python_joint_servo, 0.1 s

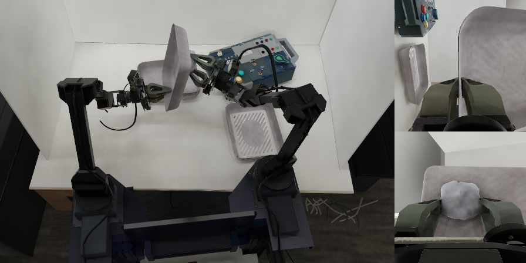R joints 17 -3 55 143 71 -61, 352 -55 345, 60 77 22, 2 26 -97, 55. L joints -7 32 30 -99 90 61, 353 29 204, 1 -100 7, 1 7 100, 2. Camera -425 15 1233, 50 -6 -86, -12 -99 0
right.servo_j([0.290, -0.047, 0.959, 2.500, 1.241, -1.069])
right.gripper.move(0.055)
left.servo_j([-0.115, 0.558, 0.516, -1.719, 1.578, 1.063])
left.gripper.move(0.002)

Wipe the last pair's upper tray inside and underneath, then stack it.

right.servo_j([0.349, 0.098, 0.989, 2.559, 1.355, -1.179])
right.gripper.move(0.030)
left.servo_j([-0.120, 0.556, 0.514, -1.717, 1.579, 1.060])
left.gripper.move(0.000)
